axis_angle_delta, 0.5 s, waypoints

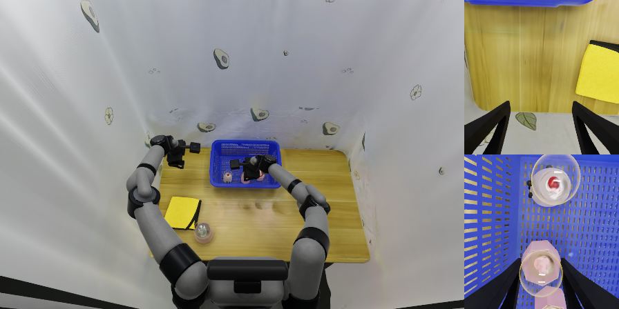R 529 -20 49, -3 34 -94, 100 6 0, 43. L 533 270 187, 1 -16 -99, -100 -3 0, 67. Camera -114 26 1293, 52 1 -85, 1 -100 -1

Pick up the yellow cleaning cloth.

right position: 0.1 -0.1 0.2; rotation: 0.98 -0.14 0.11 0.3; gripper: 6.8
left position: -0.2 0.1 -0.2; rotation: -0.86 0.10 -0.50 0.1; gripper: 6.2
